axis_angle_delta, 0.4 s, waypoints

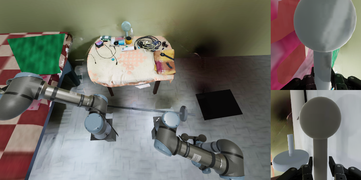R -65 -666 49, 91 -9 -40, -39 6 -92, 39. L 415 947 579, 85 -26 -45, 46 -2 89, 33. Camera -199 -15 1469, 48 -2 -88, -5 -100 -1

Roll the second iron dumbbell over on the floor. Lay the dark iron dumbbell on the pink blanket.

right position: 0.0 0.0 0.0; gripper: 4.4
left position: 0.0 0.0 0.0; rotation: 0.86 0.36 -0.35 0.1; gripper: 4.4
